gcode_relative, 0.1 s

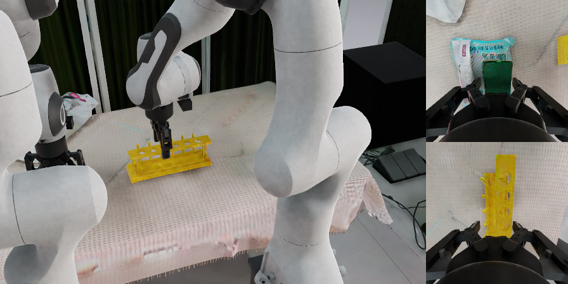R 457 -62 73, -1 0 -100, -100 -2 1, 80. L 425 220 43, 0 0 -100, -25 -97 0, 78. Camera -592 142 836, 78 -26 -57, -32 -95 1

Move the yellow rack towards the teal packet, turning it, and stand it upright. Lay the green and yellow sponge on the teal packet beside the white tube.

T1 G91 G1 X0.6 Y0.1 Z24.5
T2 G91 G1 X0.7 Y0.4 Z24.8
